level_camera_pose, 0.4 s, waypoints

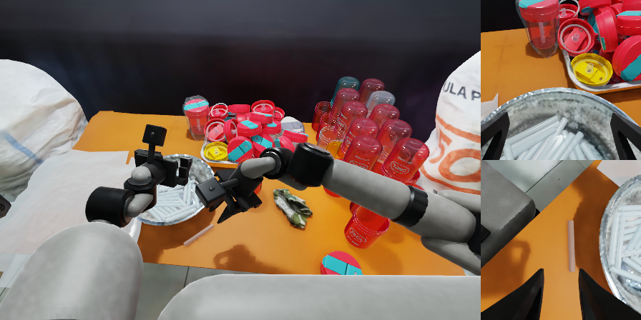R -51 465 283, -55 81 -22, -59 -18 78, 30. L -178 454 445, 23 43 87, 97 1 -26, 89. Base. Camera 580, 0 72 70, 100 0 0
R487616321445581478441482578030 L456614361523543587597501474089 B500500500

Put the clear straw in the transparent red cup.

R483633325446581476438482577029 B501500500
